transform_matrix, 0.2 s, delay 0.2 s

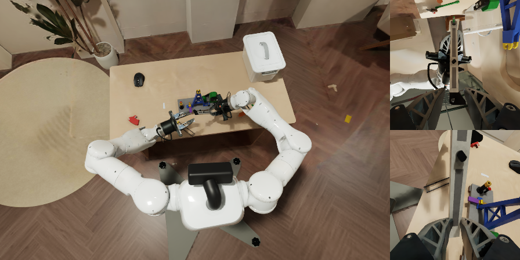R 468 -61 160, 7 65 -76, 92 24 29, 17. L 411 54 237, 35 -92 15, 92 37 15, 26. Camera -32 48 1280, 33 -1 -94, -5 -100 0
right matrix: -0.375 0.924 0.071 0.468 0.723 0.244 0.646 -0.061 0.580 0.293 -0.760 0.160; gripper: 0.017
left matrix: 0.192 0.916 0.353 0.411 -0.085 0.374 -0.923 0.054 -0.978 0.147 0.150 0.237; gripper: 0.026

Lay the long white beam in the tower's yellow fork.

right gripper: 0.000
left matrix: 0.201 0.916 0.348 0.419 -0.096 0.372 -0.923 0.029 -0.975 0.152 0.163 0.244; gripper: 0.027
